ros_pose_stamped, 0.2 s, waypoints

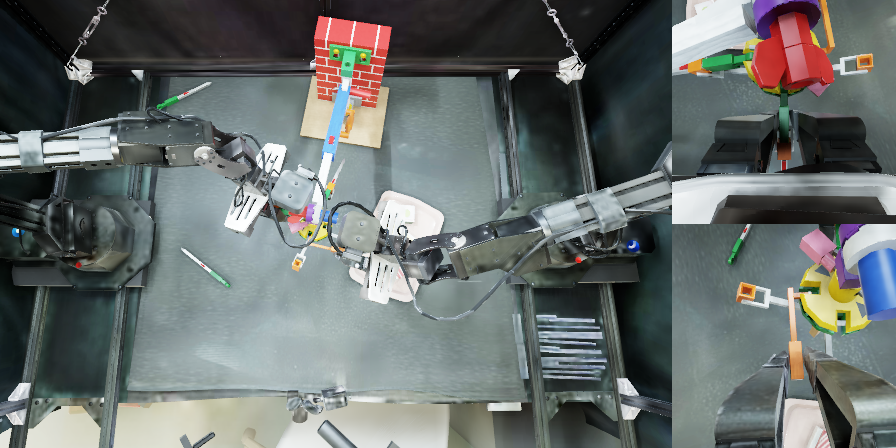R -52 -26 215, 17 70 -69, 97 -24 0, 8. L 18 66 195, -22 -42 -88, -92 40 4, 7. Camera -165 -10 877, 23 -1 -97, -1 -100 1
right_pose: {position: {x: -0.0516, y: -0.0257, z: 0.2154}, orientation: {x: -0.724, y: -0.566, z: -0.309, w: 0.244}}
right_gripper: {position: 0.0077}
left_pose: {position: {x: 0.0184, y: 0.0664, z: 0.1953}, orientation: {x: 0.535, y: -0.808, z: 0.119, w: 0.216}}
left_gripper: {position: 0.0073}

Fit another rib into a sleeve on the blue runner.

right_gripper: {position: 0.0000}
left_pose: {position: {x: 0.0254, y: 0.0650, z: 0.1933}, orientation: {x: 0.494, y: -0.834, z: 0.107, w: 0.222}}
left_gripper: {position: 0.0000}
